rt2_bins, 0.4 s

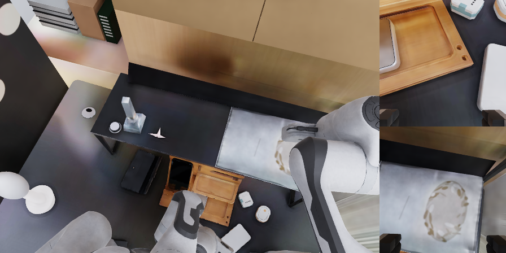R 330 -313 433, 23 -1 -97, -2 -100 0, 78. L 110 -67 52, 31 -18 -93, -53 -85 -1, 75. Camera 8 6 1133, 43 2 -90, 8 -100 1

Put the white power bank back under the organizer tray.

0 128 128 128 128 128 128 0 108 106 124 133 134 97 1
